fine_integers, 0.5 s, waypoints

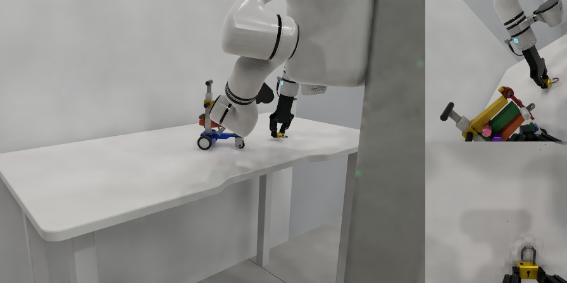R 324 -210 26, 24 -3 -97, 14 99 0, 28. L 284 23 110, 66 -72 -22, -64 -38 -67, 0. Camera -465 763 318, 73 -63 -26, -65 -76 0
32368,-21005,2565,2007,28856,-186,2845,28361,2260,10980,17049,-17239,19328,0

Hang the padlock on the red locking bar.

30462,-21027,5437,5161,28275,2291,0,32222,8568,11881,16110,-18280,15030,0
